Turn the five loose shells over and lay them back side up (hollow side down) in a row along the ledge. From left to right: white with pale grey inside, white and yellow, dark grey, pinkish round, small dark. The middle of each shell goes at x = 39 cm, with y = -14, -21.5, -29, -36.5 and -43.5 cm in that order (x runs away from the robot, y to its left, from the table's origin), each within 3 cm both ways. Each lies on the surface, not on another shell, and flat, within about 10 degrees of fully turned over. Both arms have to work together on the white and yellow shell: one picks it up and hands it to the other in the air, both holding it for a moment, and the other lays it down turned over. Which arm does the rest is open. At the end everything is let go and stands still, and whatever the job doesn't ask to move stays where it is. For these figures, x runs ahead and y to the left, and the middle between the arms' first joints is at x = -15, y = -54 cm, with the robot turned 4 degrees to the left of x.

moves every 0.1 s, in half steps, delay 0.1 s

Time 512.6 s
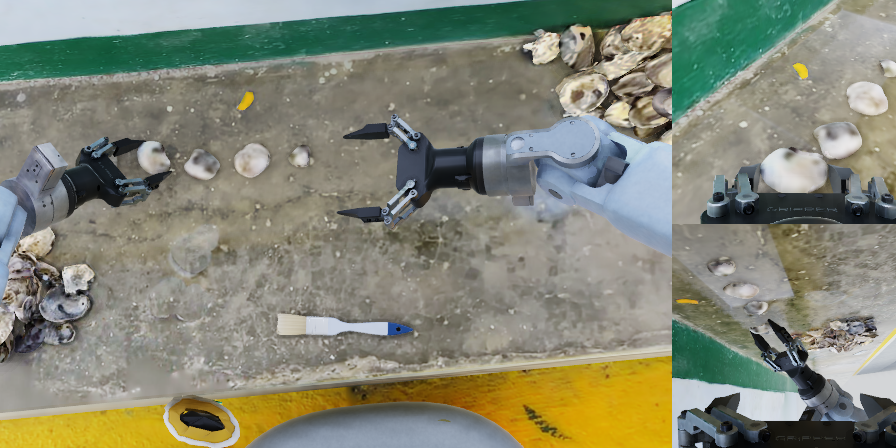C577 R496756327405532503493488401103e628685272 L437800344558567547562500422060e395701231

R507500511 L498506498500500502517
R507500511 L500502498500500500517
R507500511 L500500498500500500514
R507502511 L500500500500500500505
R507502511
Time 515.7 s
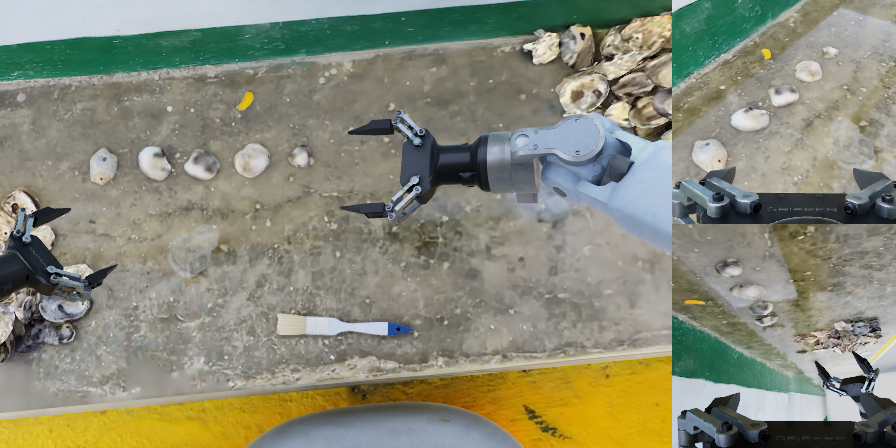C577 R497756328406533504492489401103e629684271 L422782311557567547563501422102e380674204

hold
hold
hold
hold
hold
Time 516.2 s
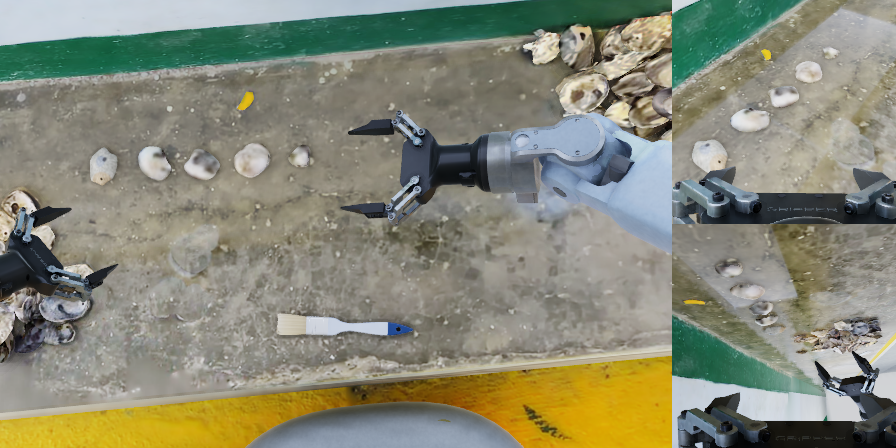C577 R497756328406533504492489401103e629684271 L422782311557567547563501422102e380674204

hold
hold
hold
hold
hold
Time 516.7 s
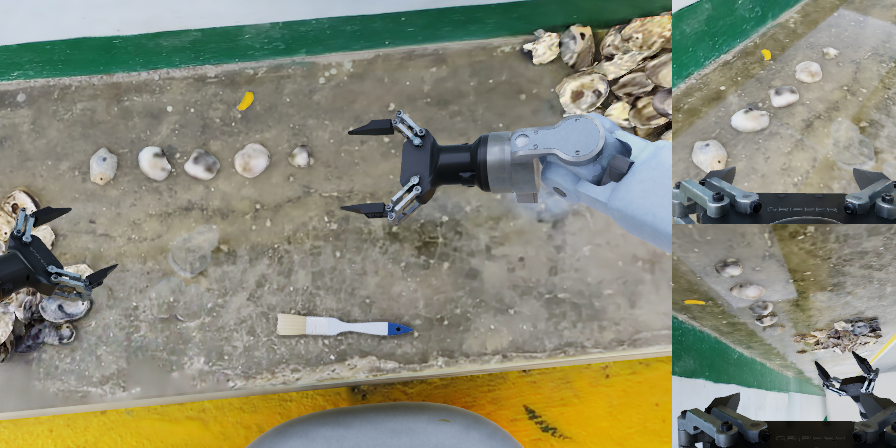C577 R497756328406533504492489401103e629684271 L422782311557567547563501422102e380674204

done
